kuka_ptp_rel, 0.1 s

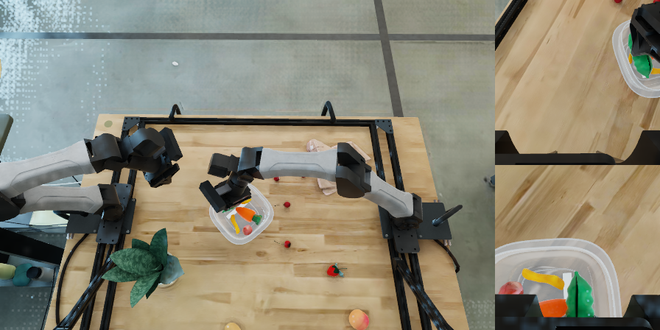R joints -12 142 126 -56 -18 -44, 50 64 54, -26 32 -91, 78 62 -1, 27. L joints 30 54 43 -50 0 0, 90 280 140, 23 -45 -86, -89 -45 0, 45. Camera -279 6 1035, 42 2 -91, 3 -100 -1

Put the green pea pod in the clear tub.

R: GRIP(42.5)
L: GRIP(44.7)
